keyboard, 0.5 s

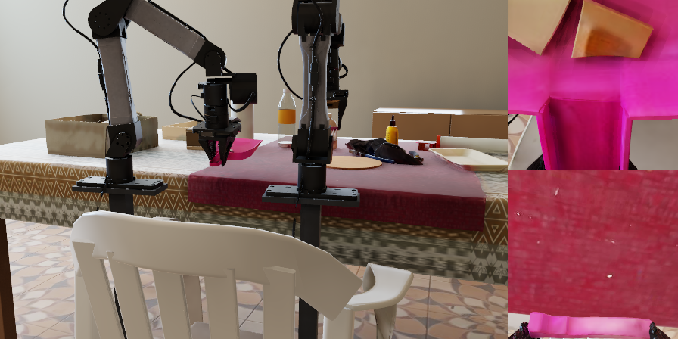R 195 130 1277, 3 99 -13, 98 -5 -17, 49. L -88 208 1191, 1 98 19, 95 4 -31, 26. Camera 261, 0 19 98, 100 0 0

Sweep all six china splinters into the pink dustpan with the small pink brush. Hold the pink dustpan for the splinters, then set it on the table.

R> d48 f31 w5 k8 q2 j1 x42 L> d19 f7 w45 k3 j1 x26
